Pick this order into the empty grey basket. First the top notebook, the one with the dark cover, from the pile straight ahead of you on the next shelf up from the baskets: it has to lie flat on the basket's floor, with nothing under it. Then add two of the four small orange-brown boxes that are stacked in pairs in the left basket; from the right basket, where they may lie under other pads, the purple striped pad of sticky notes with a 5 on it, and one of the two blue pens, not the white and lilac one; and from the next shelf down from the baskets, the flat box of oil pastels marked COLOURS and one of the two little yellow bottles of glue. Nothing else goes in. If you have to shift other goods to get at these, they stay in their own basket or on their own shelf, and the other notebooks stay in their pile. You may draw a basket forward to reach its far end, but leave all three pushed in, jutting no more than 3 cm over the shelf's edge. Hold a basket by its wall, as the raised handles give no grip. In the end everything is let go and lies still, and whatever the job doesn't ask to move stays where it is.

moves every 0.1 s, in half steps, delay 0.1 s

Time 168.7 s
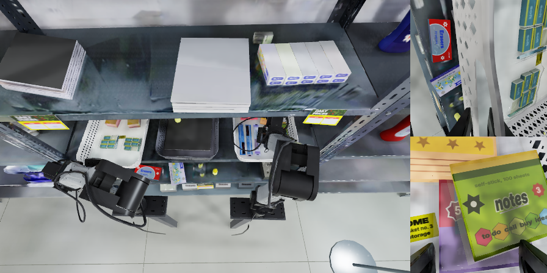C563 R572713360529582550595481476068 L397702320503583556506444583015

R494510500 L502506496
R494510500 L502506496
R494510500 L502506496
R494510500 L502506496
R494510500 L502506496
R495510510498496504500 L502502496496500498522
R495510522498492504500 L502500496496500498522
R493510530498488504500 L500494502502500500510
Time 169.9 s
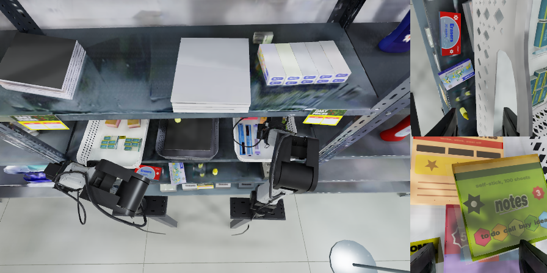C563 R572713366527581552596480481068 L400704316507586550502450587036

R492510532500484508500 L471388511535502514500
R494510532498486508500 L461378524541508522500
R493510530498486508500 L456374532544516530500
R493510522498488506500 L462396534539516528500
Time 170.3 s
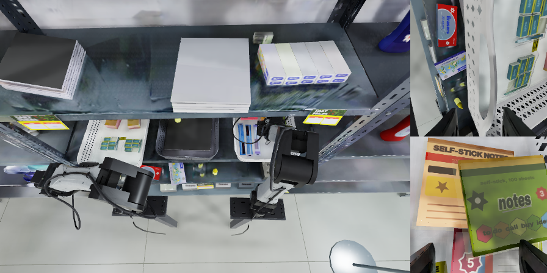C563 R572713371523581554597481486068 L399693312508584554501446584036

R495510512498492506500 L460410544542522532500
R494510506498494506500 L461416552546526534500
R494502498503496512500 L457422562548532536509
R494494494507498518500 L455428570550534538509
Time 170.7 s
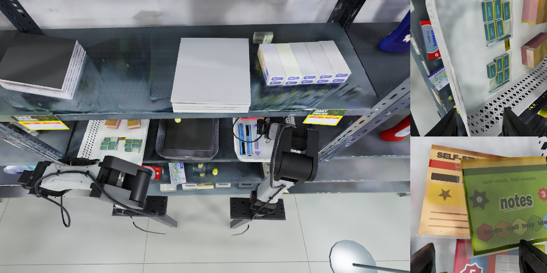C563 R572713373522580555598481489068 L396684315506578562517438577038

R493486488511500523500 L456440576550536540509
R491476484515502527500 L464446582550538540505
R491468484519504525500 L470452586548540538507
R496456490523504523500 L480460585548540534505
